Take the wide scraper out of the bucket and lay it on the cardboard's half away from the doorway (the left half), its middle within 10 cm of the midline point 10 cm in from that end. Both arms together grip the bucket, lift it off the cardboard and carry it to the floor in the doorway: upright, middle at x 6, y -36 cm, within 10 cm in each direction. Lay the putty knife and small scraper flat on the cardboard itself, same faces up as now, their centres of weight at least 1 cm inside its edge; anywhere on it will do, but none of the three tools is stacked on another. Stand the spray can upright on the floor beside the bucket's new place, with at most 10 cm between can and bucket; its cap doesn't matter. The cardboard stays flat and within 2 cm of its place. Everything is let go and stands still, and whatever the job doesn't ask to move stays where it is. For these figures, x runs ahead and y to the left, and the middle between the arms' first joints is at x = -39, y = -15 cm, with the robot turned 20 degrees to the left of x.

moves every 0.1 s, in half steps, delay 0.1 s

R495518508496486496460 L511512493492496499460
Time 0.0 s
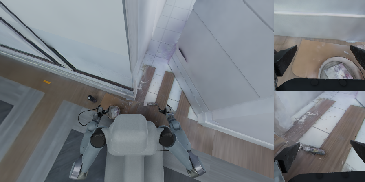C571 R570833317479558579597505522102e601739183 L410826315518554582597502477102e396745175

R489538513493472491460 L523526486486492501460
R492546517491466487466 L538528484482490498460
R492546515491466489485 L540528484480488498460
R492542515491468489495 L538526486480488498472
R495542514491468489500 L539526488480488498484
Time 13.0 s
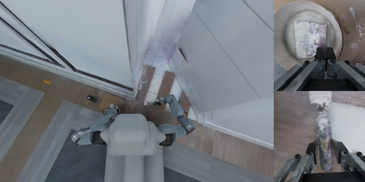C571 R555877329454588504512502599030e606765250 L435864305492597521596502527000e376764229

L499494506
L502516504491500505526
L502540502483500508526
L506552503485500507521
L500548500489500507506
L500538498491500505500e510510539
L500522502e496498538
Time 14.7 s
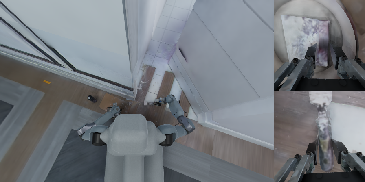C571 R555877329454588504512502599030e606765250 L435881305486599510596511526026e381770240

hold
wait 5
L500500500500500496500
L500500500503500490500
L496498498501500494500
L496498498
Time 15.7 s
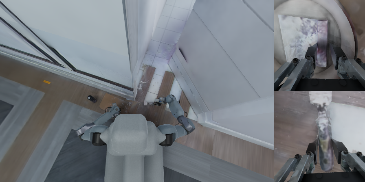C571 R555877329454588504512502599030e606765250 L436881306490599511596507526026e380769240

L504498502
L504498502
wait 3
L500502500
L500506500
L500506500
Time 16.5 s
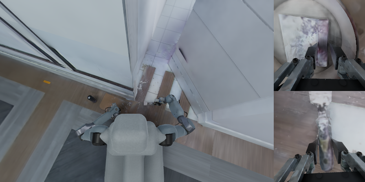C571 R555877329454588504512502599030e606765250 L436881306490599510596507526026e380769239

L498504500
hold
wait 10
L498502500500500500474
L498502500500500500474
L500502498500500500480
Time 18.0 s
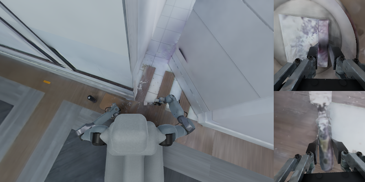C571 R555877329454588504512502599030e606765250 L436881306490599511596507526021e380769240

L500502498500500500480
L500502498500500500480
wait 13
L500502498500500500509
hold
hold
hold
hold
hold
hold
L498502498
L498502498
L500502498
L500502496
L498502496
hold
hold
hold
hold
hold
hold
L500504498
L500504498
L498504498
L498504496
L500504496
L498504496
L498504496
L498504496
L498504496
L498504496
L498504496
L498504496
L498504496
L498504496
L498504496
L498504496500498500490
L498504496
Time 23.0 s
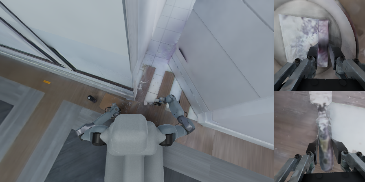C571 R555877329454588504512502599030e606765250 L436881306490599511596506526021e380769240

L498504496
L498504496
L498504496
L498504496
L498504496
L498504496
L498504496
L498504496
L498504496
L498504496
L498504496
L498504496
L498504496
L498500498
L500496500
L500492500
L500488502
L500488504
L500492504e493492509
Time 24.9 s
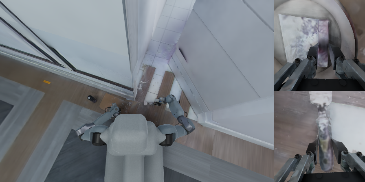C571 R555877329454588504512502599030e606765250 L436881306490599511596506527021e380769240

L500494504e493494509
L500496504
L502496502
hold
hold
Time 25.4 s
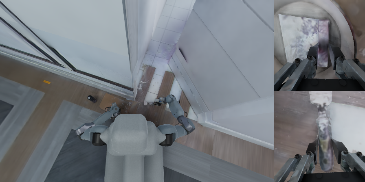C571 R555877329454588504512502599030e606765250 L436880307490599511596506527021e379768241

hold
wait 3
L500488500
L500478500
L502464502
L502456504
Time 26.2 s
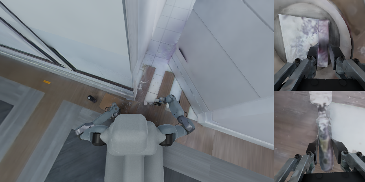C571 R555877329454588504512502599030e606765250 L436877306490599511596507527021e378767241

L502448504
L502444502
L502440502e475474510
L502440502e477472512
L501464506
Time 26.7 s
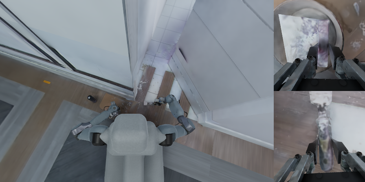C571 R555877329454588504512502599030e606765250 L435865306490599510596507527021e374763241

L506488503
hold
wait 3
R477500486 L487498513500512500490
R455500471500504500490 L472496523500524500490
R437500462 L457496528500528502490
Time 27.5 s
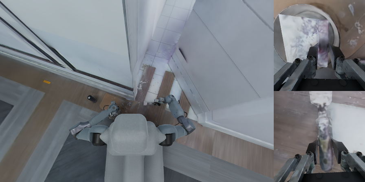C571 R553877328454589504513502599030e606765249 L435860308492599511598506521021e371759243

R435498461500504500490 L456498522500528502490e465450527
R433496465 L458500514500530500490e465444529
R429496465500504502490 L453500511500530502490
R429498471 L455502504500528502490
R429500471500504502490 L458502500500528502490
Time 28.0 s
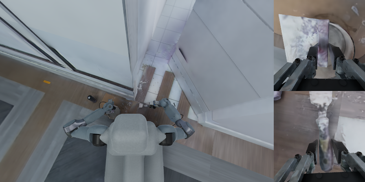C571 R538877319455589506517502598030e604767243 L426859311495599514600506495021e363748247

R428498477502504502490 L458502498498530502490e474444522
R428498479500504502490 L458502500498530502490e475442526
R425498485500506502490 L455500510500530502490
R425496489 L461502512500528502490
R425496489500504500490 L464502519500526502490
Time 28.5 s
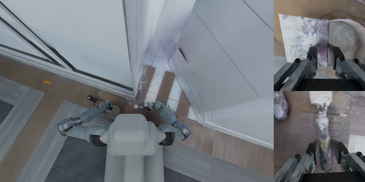C571 R521877315455589509522502597030e599772240 L417859312499599515595506468021e358737251

R426498495500506500490 L466502523500528502490
R422496498 L469502527500530502490
R426498501500504502490 L469502529498528502490
R427496509502506502490 L473502531498528502490
R427498511502506500490 L470502535500528504490
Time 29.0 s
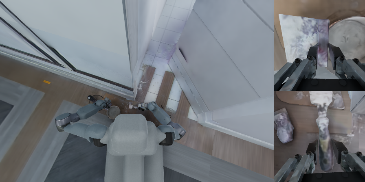C571 R503877314455589511527502596030e589779240 L412860317503599514583505445021e357728259

R428498513500506500490 L479508532500528502490
R430498515e437530504 L481512530500528502490
R434500520500506500490e434530501 L479520528500528502490
R430500517500508502490 L482524524500528500490
R434504518500506500490 L482532518500528502490
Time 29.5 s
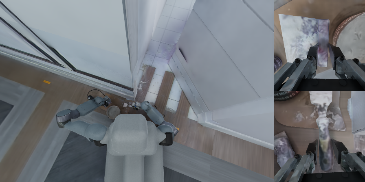C571 R486876318456589513532502595030e575785242 L407862324506599514565506425021e359727266

R434504520500504500490 L482536516500526502490e516500540
R432506519500504500490 L489538511498528500490e518502542
R434510518500506500490 L483538510500528502490
R434514518e432512513 L485542507500528504490
R438516516500504500490 L490544503500528502490
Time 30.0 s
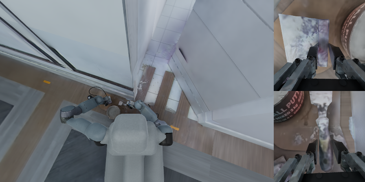C571 R471877322456588516536501593030e563789246 L405870326510599512546506412021e362728273

R461512510 L492528501500516502490
R473518509 L486526499498508502490
R475524512500504498490 L492530497498508502490
R467522509 L494532497500508502490
R478516504 L492524495500506502490
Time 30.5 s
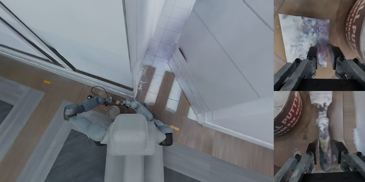C571 R459881325457588517539501592030e551791249 L405878327511599511531507405021e366732278

R492518503e496498518 L492520497
R496520504e502498518 L494516499
R500522502 L496516498
R500520500 L494514497
R498516500 L494514497
